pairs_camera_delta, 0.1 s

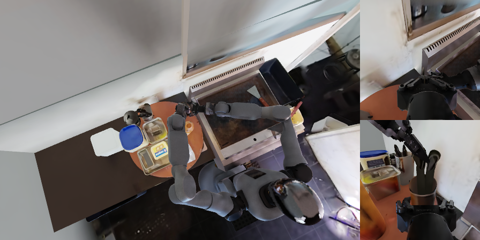R 26 -88 1358, -88 -7 47, 19 -95 23, 76. L 35 -118 1244, 19 -47 86, 97 25 -7, 4. Camera 1345, 0 -23 -97

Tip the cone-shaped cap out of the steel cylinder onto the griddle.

R: position x=+0 y=+0 z=+0 rotation rx=-0.1 ry=-0.1 rz=+0.1 grip=-41 | L: position x=-2 y=-19 z=-65 rotation rx=+0.7 ry=-0.6 rz=+0.2 grip=-4
